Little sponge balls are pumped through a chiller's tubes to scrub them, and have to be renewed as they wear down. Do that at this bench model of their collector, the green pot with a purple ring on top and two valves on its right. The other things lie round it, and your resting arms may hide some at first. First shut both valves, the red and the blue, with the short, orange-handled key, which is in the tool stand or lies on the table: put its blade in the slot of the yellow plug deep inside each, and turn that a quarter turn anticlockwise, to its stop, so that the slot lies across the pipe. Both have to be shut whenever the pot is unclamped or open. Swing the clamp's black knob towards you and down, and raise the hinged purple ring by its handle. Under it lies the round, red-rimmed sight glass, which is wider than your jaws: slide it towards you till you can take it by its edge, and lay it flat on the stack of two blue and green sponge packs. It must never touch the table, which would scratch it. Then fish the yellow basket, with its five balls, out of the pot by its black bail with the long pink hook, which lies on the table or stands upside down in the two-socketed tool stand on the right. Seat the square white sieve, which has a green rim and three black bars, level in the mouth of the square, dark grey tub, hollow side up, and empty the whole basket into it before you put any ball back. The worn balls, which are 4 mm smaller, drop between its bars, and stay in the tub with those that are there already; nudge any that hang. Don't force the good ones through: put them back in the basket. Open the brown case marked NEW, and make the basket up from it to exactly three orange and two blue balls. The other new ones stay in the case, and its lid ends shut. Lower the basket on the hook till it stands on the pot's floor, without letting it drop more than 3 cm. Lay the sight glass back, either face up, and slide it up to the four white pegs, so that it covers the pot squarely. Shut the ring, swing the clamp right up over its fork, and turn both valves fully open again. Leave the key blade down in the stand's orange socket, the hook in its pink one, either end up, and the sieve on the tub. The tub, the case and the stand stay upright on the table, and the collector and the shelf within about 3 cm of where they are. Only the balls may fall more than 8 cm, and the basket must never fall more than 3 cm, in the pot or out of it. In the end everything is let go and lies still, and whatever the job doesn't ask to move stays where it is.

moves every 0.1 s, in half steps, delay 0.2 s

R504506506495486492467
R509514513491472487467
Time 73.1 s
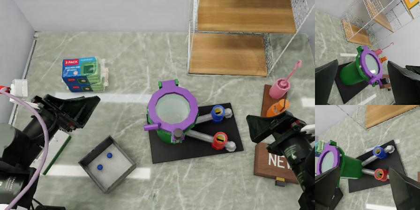C565 R560654311488531594582557491085 L451638321552501585560428465085

R519520521488460477476
R520514525488452471500
R514498523494442468500
R512490523498438466500
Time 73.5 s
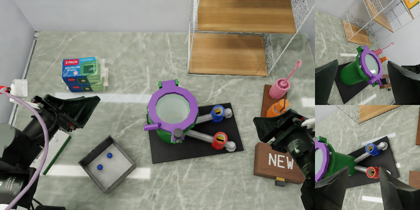C565 R564660314485541590585552491052 L451638321552501585560428465085

R515494521498438466500
R517494519498440464500
R519496519498440464500
R521500519496440464500
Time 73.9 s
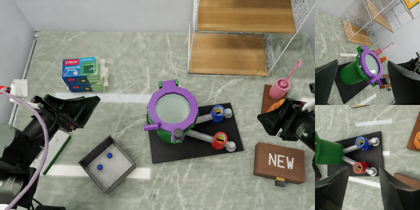C565 R568664319471552580591540507052 L451638321552501585560428465085

R523504517494442466500
R525508516492442466500
R527508514492442466500
R527508512490442469500
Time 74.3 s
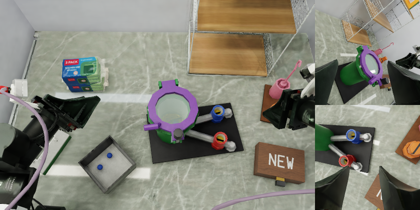C565 R573666325461564566592525531052 L451638321552501585560428465085

R529510510490444469500
R531510510488444469500
R533512508488446469500
R535514508486446467500
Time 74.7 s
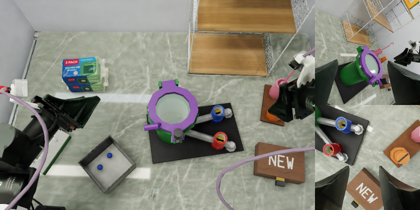C565 R577669330456573553585515550052 L451638321552501585560428465085

R534516506486446467500
R532516506484446467500
R532514506482446465500
R530514506482446465500
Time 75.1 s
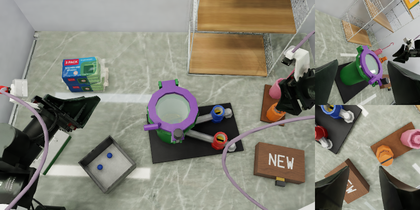C565 R583672334457582538574507567052 L451638321552501585560428465085

R531516510484446467500
R531516512486450469500
R524512506488462477500
R514516493491472485500
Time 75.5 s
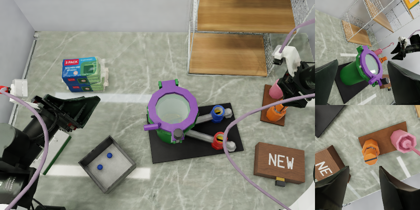C565 R588676340464590524556500583052 L451638321552501585560428465085

R503518484491482493500
R499518480494488496500
R495522480492492499500
R495520484494494498500
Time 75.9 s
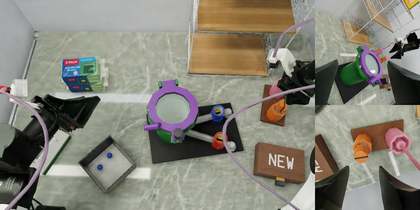C565 R591679342469594517546498589052 L451638321552501585560428465085

R495514490496494498500
R495514490498494500500
R493514488496494500500
R493512488496494500500
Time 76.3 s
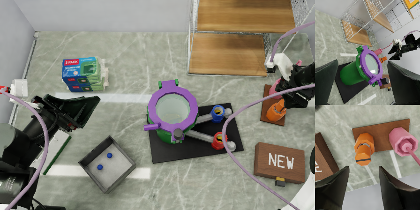C565 R592683341470594515544500590052 L451638321552501585560428465085

R493504490
R493500490
R493498488
R493498488
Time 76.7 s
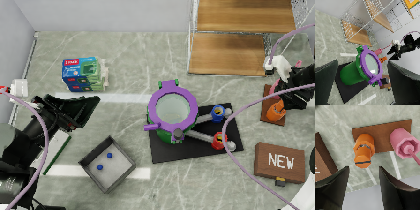C565 R592685340470594514543500590052 L451638321552501585560428465085

R493498488
R493498488
R493498488
R495498488
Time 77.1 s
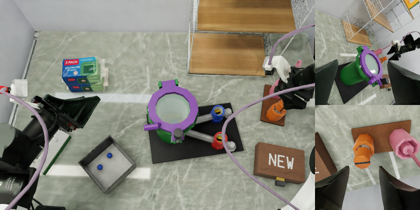C565 R592685341470594514542500591052 L451638321552501585560428465085

R497498490
R498496494
R500496498
R500494500
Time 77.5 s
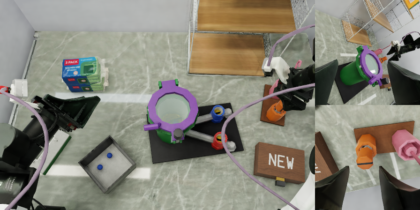C565 R591685339470595512541502591052 L451638321552501585560428465085

R500494502
R500494502
R500494502
R500494502
R500496502
R500496502
R500496502
R500496502
R500496502
R500496502
R500496500
R500496500
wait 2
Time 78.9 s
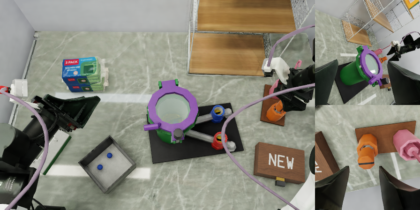C565 R591685339470595512541502591052 L451638321552501585560428465085

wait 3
R500504506506490502500
R503506514512478503500
R503518516512474503500
R501528518514474501500
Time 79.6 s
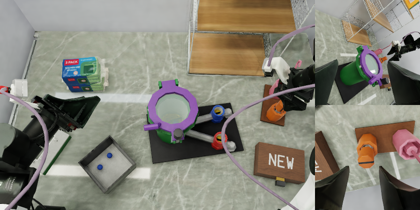C565 R591685339470595512540501592052 L451638321552501585560428465085

R501538512510482501500
R503540510506488502500
R503532510506494502500
R503524512506496502500
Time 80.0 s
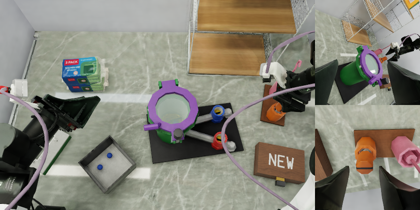C565 R590689339468594511531499595052 L451638321552501585560428465085

R502524506
R500522504
R500522502502498504500
R500522500
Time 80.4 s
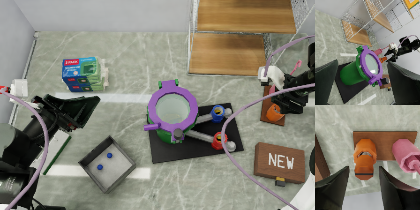C565 R590692339468594511529499596052 L451638321552501585560428465085

R500514504
R500512504
R502504506
R502504506
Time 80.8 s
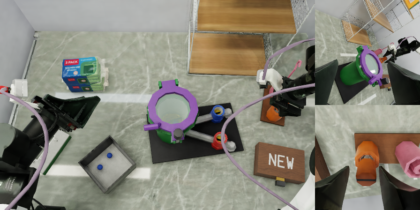C565 R590694339467594510529500596052 L451638321552501585560428465085

R502504506
R502504504
R502504504
R502502502
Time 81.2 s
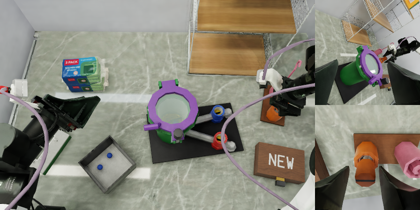C565 R590695339467594511529499596052 L451638321552501585560428465085

hold
hold
hold
hold
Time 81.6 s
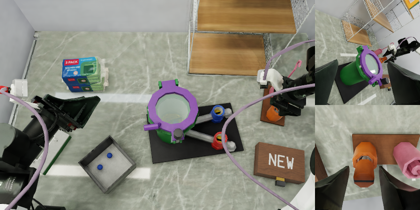C565 R590695340466593512528498596052 L451638321552501585560428465085

hold
R500500498498500500460
R500500500498500500460
R500500498498500500460
R500500500498500500471
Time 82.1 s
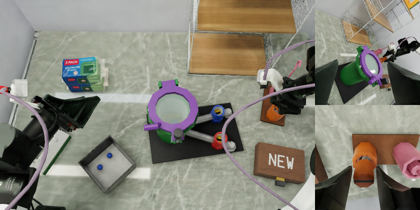C565 R590695340466593512528498596036 L451638321552501585560428465085

R500500500498500500471
R500500500498500500471
hold
hold
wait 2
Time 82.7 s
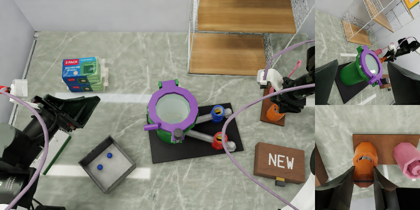C565 R590695339466593512528498596030 L451638321552501585560428465085

hold
R502504502
R502506500
R500506500
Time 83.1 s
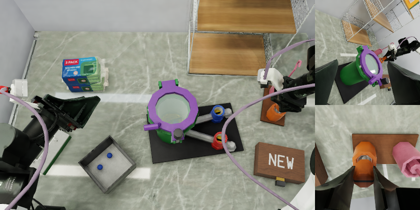C565 R590694340466593512528498596030 L451638321552501585560428465085

R500508500
R500506500
R500506500
hold
hold
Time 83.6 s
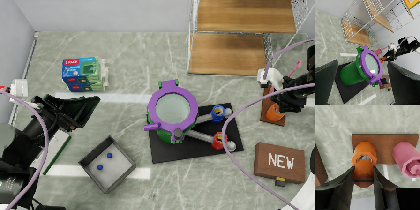C565 R590695340466593512528498596030 L451638321552501585560428465085

hold
hold
R497480492496500500490 L517512487504514500460
R497462482492500501490 L536524474508528497460
R497434482494500500490 L554542462512542495460
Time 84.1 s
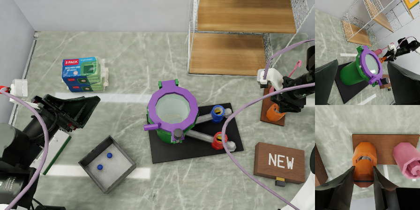C565 R590695340466593511528499596030 L451638321552501585560428464080

R497418482494500500490 L563548454514550495487
R493410492500508498490 L565538452520552493491
R492406503506514496490 L567528450522552493500
R490426505506516496490 L557512456522544495500
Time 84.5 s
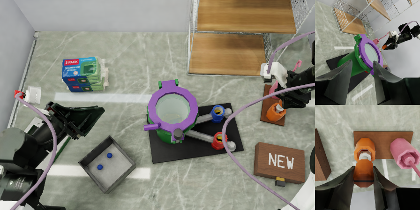C565 R590686340466593512528498596030 L456648318564501577553427457035

R475448492502530496490 L557512452522546495500
R458468475500542498490 L557518450524548492500
R446476465498552498490 L561540448516550493500
R442472466502558498490 L563552446512552493500
